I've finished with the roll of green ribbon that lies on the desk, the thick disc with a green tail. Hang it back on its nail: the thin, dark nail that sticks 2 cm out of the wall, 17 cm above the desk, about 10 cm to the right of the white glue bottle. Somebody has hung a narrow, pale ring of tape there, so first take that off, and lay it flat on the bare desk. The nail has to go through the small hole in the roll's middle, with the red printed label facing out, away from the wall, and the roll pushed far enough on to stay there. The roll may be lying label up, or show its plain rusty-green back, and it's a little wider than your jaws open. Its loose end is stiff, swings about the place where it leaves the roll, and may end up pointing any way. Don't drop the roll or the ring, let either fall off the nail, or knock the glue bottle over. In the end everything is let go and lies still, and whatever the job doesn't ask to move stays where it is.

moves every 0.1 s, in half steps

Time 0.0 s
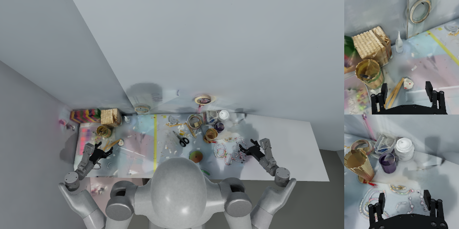C571 R605775298466559574592502540071e582745184 L399774297533557575592499461071e422746184

L519496519488496499494
L536492538478492497494
L563484567470490497486e428496545
L578484583464486496489e410508584
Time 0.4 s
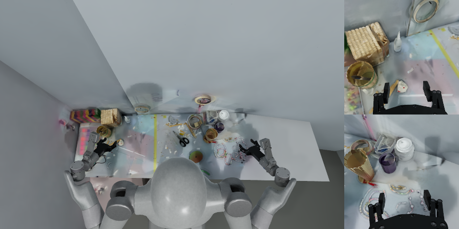C571 R605775298466559574592502540071e582745184 L407774305528570566595489471060e413746190

L592484586470488495482
L592482590480488495487
L598504584486484497480e404458590
L614516589492480496486e455510606
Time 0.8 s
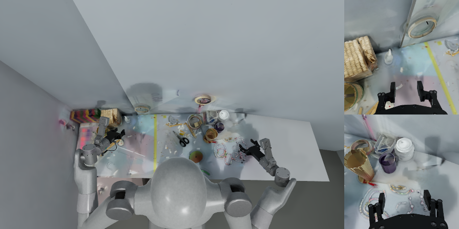C571 R605775298466559574592502540071e582745184 L420770320526573563596483479037e399744203

L630530590512478495483e487526573
L644538592532476497490e516538543
L643546576554478500494e540538498
L626546548566486501500
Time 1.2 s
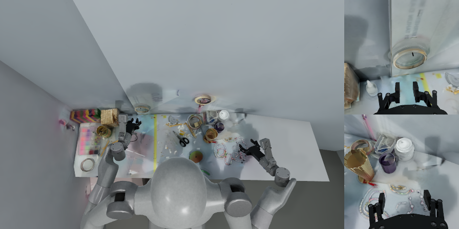C571 R605775298466559574592502540071e582745184 L441775338513550586599489491024e403750209

L597550528562488505500
L583554518558486507500
L565544515548486506500
L551536514538488506500
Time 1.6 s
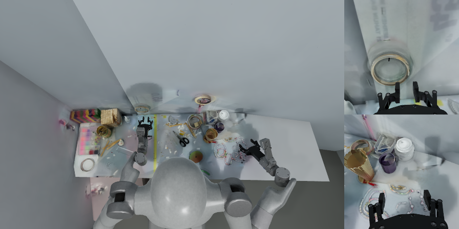C571 R605775298466559574592502540071e582745184 L454782342503515599600497497024e416758207

L531522515528492505500
L523516511518496503500
L508506506508496502500e526512507
L504502502e516506499
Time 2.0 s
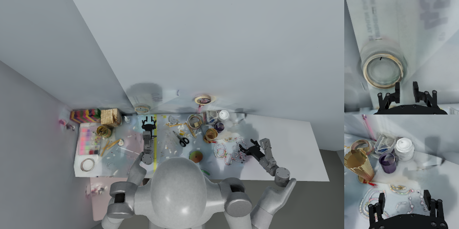C571 R605775298466559574592502540071e582745184 L459785344498500600600500502024e424763210

hold
hold
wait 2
L497500520
L494500540
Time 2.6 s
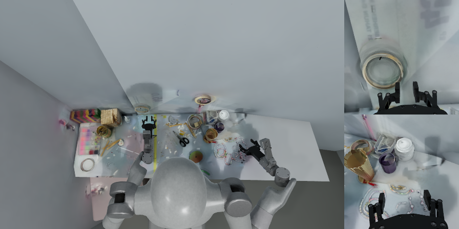C571 R605775298466559574592502540071e582745184 L458785346498501600600500502024e425763211

L490496550502500500500
L492496546
L494498540
L496498534
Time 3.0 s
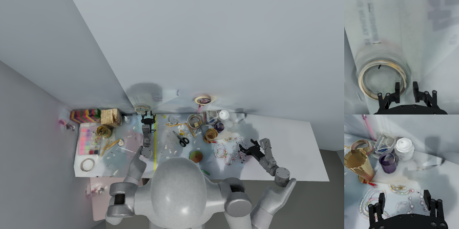C571 R605775298466559574592502540071e582745184 L457785354499500600600500501024e426765218

L497498528
L497498526
L499498516
L498496508
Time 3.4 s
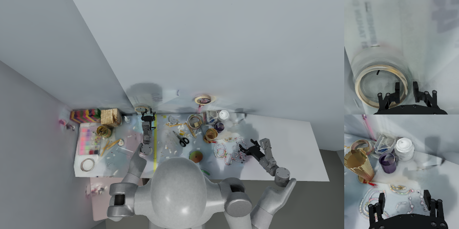C571 R605775298466559574592502540071e582745184 L457785358498500600600500502024e427766221

hold
hold
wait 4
L500500500500500500476
L500500500500500500476
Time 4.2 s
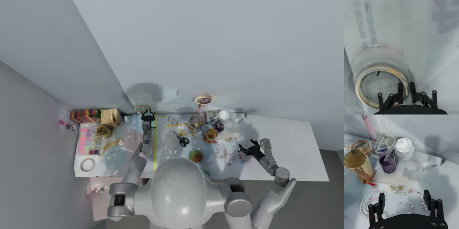C571 R605775298466559574592502540071e582745184 L457785358498500600600500502010e427766221

L500500500500500500487
hold
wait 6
R484504493498488494500 L501492488
R469508483497478488500 L501486478
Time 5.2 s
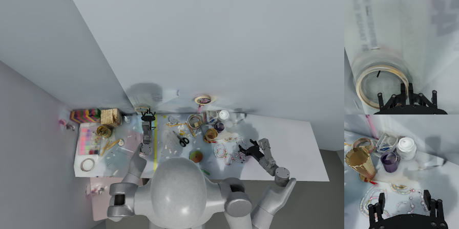C571 R603775297464560572589500545071e583743183 L457784357498500600600499502005e426766220

R451512474493464480500e543442472 L502496456492502504496
R439516469491456476500e557424469 L503508440484504507496
R432522465489452474500 L511524439464510510496
R434524467491454474500 L518536447447514514496
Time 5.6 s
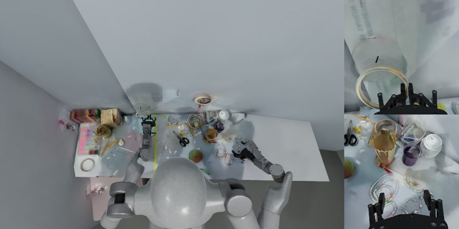C571 R593777292457568559574490566071e590734179 L459786348502515599600504498005e422763213

R435522473491452476500e562430501 L522530453443516515496
R433522475491452476500e575422511 L522528455443516515496e492498506
R433528473489450474500 L520528457443518515496e507510526
R433530477491452474500 L520524461445516514496
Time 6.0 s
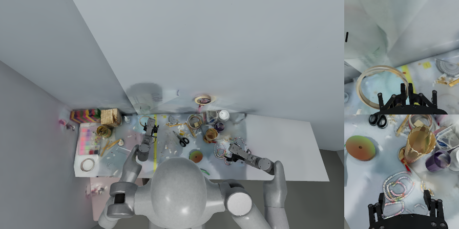C571 R579783287454581537542483589071e605721183 L464797336509562578597511480005e419762216

R433528485493452474500 L520522463445516514496
R431530489493452476500e584450580 L522522465445516514496
R432532495493452476500e593446608 L521520469447514514496
R434538493491450474500 L512538455435520525496e399430695
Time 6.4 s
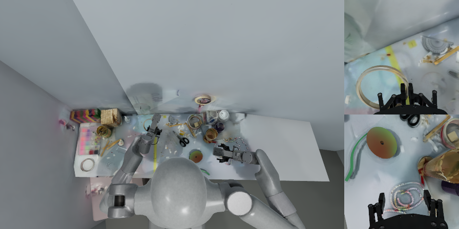C571 R566790285460590519509483598071e619712201 L470801330512582555595506469005e416762232

R434538499491448474500 L509548442419526530496e393380741
R436536507493448474500 L503554430408530536496e398318785
R440538511495450472500 L483558429408528540496e432318767
R448542512495448468500 L449562432408522548496e466324736
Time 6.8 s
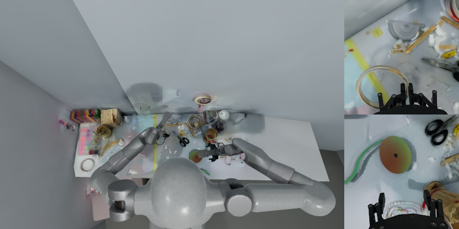C571 R553796287470595504478489597071e628696241 L482807321517596524588497452005e408751258

R450548510493448468500e413412762 L422564455432510545496e484362671
R440550505491446470500e401480709 L419560484458500538496e495404606
R450540492491462482500 L441540517489496523496e500452546
R472526491494478490500 L486530505
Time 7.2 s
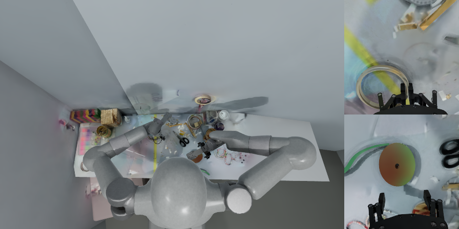C571 R545803290487599494449498586071e615689275 L473817318499600500587501451005e407736277

R488514493496492496500 L496516502
R494508492 L498508498
R500502496 L500504496
L498502496
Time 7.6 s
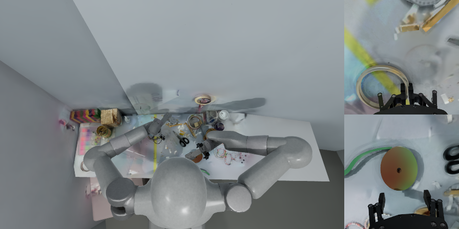C571 R543805288488599492448500585071e615693276 L472819318499600500587501451005e407737277

hold
hold
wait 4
R502514496494500510500 L500500500500500500514
R506526494487502521500 L500498500500500500513
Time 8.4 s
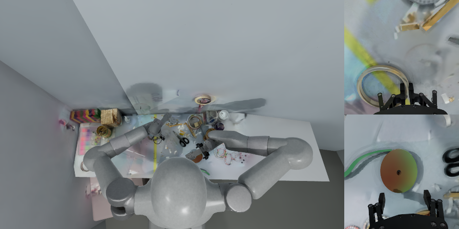C571 R543806288482598490447499585071e616693275 L472819317499600500587501451011e407736277

R516534495485506523500 L500496500500500500511
R516532495487506523500 Le493466520
R510532494493504512500e494496508 L500488502e491454526
R506532496e481492527 L494476508
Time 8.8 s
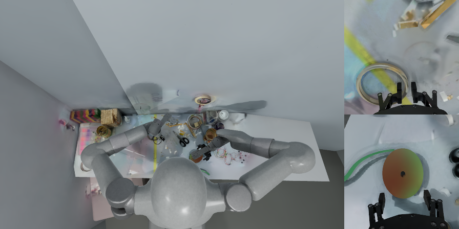C571 R545812287470594483450499587071e618695272 L472818317499600499587501451018e406731280

R496522498 L500462508
R490518494 L500452506
R487514489 L500458508e489446523
R483510489 L498472506e493444522
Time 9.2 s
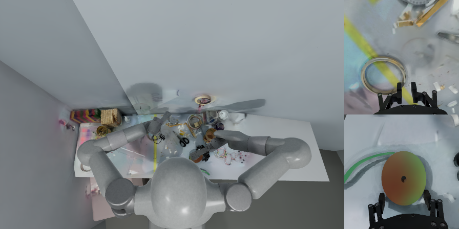C571 R543815286470594484450499587071e616696276 L473810317499600499587500451018e404725283

R488506495 L494482508
R494502496 L498492506
L502498504
L502498502
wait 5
